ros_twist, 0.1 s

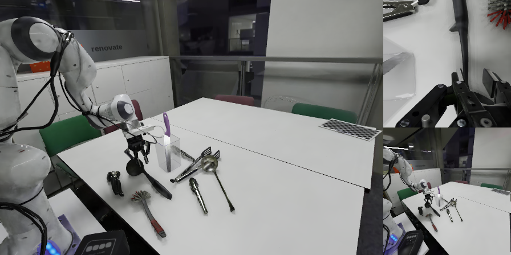R 446 89 87, -7 -39 -92, -98 19 -1, 32. Camera 30 -659 637, 66 63 -42, 67 -74 -6

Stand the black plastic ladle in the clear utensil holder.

twist: {linear: {x: 0.000, y: 0.000, z: 0.000}, angular: {x: 0.00, y: 0.00, z: 0.00}}
gripper: {position: 0.032}
